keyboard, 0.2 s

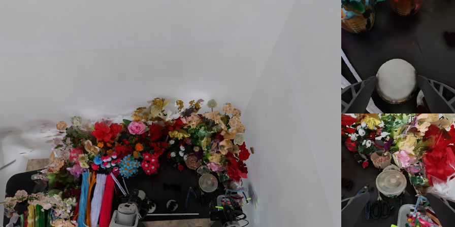R 203 1322 237, -13 58 80, 98 -3 18, 82. L -201 1450 282, 13 85 51, 98 -1 -22, 59. Camera 1495, -2 88 47, 100 2 0

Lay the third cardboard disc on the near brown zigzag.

L> r3 x9
